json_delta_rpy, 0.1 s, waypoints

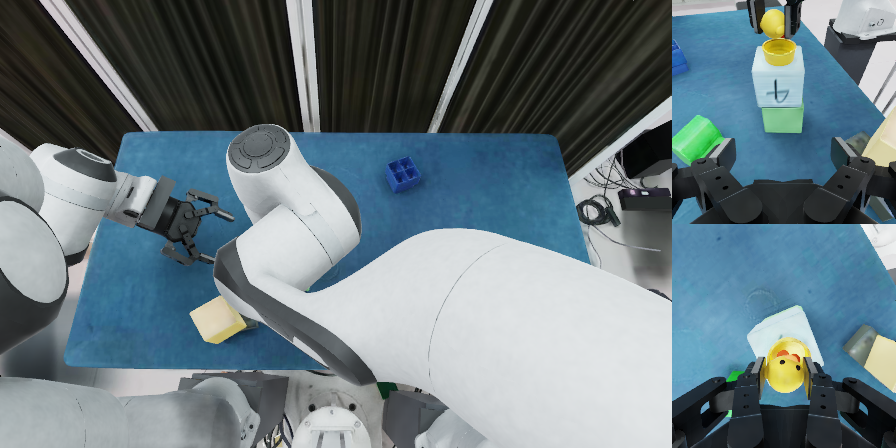R 322 125 193, -1 0 -100, -85 52 1, 33. L 333 273 141, -12 -81 -58, -99 14 0, 85. Camera 113 16 870, 36 4 -93, 11 -99 0

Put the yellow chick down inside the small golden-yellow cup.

{"right": {"position": {"x": -5.2, "y": 0.1, "z": -1.3}, "rotation": {"roll": -0.1, "pitch": -0.2, "yaw": -0.5}, "grip": 0.00}, "left": {"position": {"x": 0.1, "y": 0.0, "z": 0.0}, "rotation": {"roll": -0.1, "pitch": 0.1, "yaw": -0.3}, "grip": 0.99}}
